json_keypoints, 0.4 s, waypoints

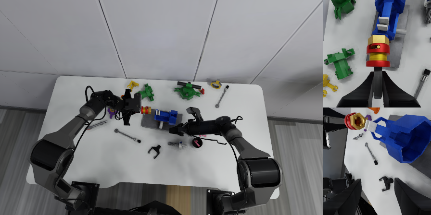R 290 -90 130, 3 83 -56, 26 -55 -79, 52. L 377 93 134, 17 -44 -88, -99 -5 -16, 12. Camera 58 -45 958, 38 3 -92, 5 -100 -1
{"right": {"points": [285.9, -189.4, 197.2, 280.0, -70.3, 158.7, 299.0, -109.7, 101.4]}, "left": {"points": [356.9, 145.4, 240.5, 361.1, 92.2, 131.8, 392.6, 93.7, 137.0]}}

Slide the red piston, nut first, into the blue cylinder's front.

{"right": {"points": [282.3, -189.8, 192.4, 273.0, -71.3, 152.7, 292.8, -110.9, 95.5]}, "left": {"points": [396.2, 139.7, 189.0, 377.9, 82.9, 84.5, 397.6, 79.9, 84.5]}}
